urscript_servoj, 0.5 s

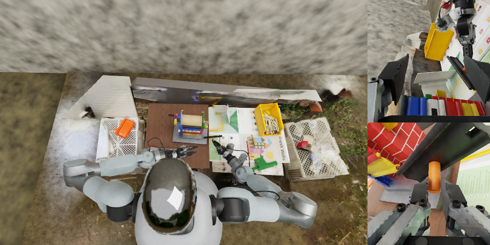R joints -72 20 -17 100 92 22 -21, 369 -229 76, 75 57 -34, 25 -71 -65, 14. L joints 25 -34 59 -118 38 -7 -14, 277 -97 223, 26 -96 -13, -28 6 -96, 63. Camera 63 -34 1337, 33 1 -94, 3 -100 0
servoj([-1.2549, 0.3411, -0.3054, 1.7429, 1.6116, 0.3913, -0.3737]) # right
rq_move(217) # right
servoj([0.4282, -0.5854, 1.0231, -2.0574, 0.6671, -0.1201, -0.2391]) # left
rq_move(81) # left

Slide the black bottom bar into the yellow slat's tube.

servoj([-1.2700, 0.4762, -0.2496, 1.6731, 1.8634, 0.2179, -0.4665]) # right
rq_move(255) # right
rq_move(78) # left
